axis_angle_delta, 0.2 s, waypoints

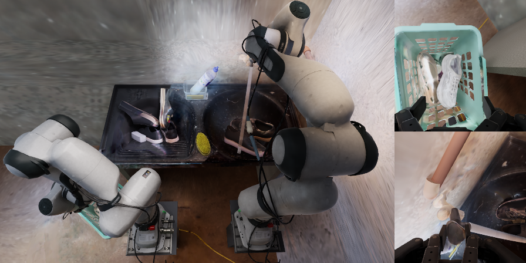R 615 -259 322, 44 13 -89, -74 -50 -44, 33. L 127 618 -245, 32 -9 -94, 69 -66 30, 89. Camera -184 17 1000, 51 0 -86, -2 -100 -1

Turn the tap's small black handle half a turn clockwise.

right position: 0.4 -0.1 -0.3; rotation: 0.40 0.14 -0.90 26.3; gripper: 0.0
left position: 0.0 0.0 0.0
